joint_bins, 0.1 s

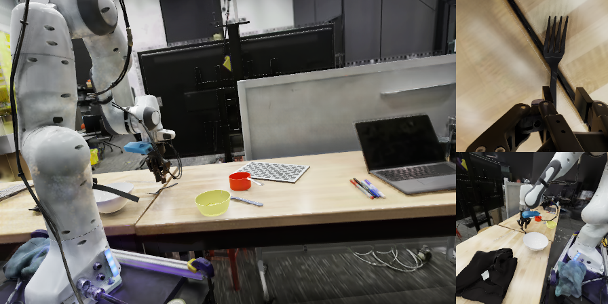R joints -28 9 37 -142 -8 150 34, 470 88 43, 0 2 -100, 31 95 2, 32. Camera -394 -567 395, 90 35 -25, 33 -93 -12

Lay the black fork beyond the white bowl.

129 128 127 128 128 128 128 94
